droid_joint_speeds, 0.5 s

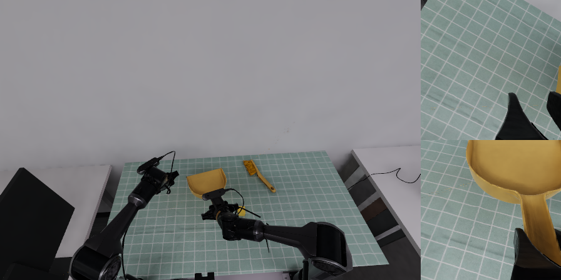R joints 66 92 -62 -47 46 81, 261 4 170, 62 16 -77, 25 -97 0, 28. L joints -25 84 -74 18 64 -60, 341 219 230, 40 10 -91, 49 -87 12, 35. Camera -91 26 972, 67 -1 -74, -5 -100 -3

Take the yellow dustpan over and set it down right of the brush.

[-0.89, -0.63, 0.65, 0.41, -0.52, -0.98, 1.00, 0.01, -0.01, 0.01, -0.01, -0.01, 0.02, 0.65]
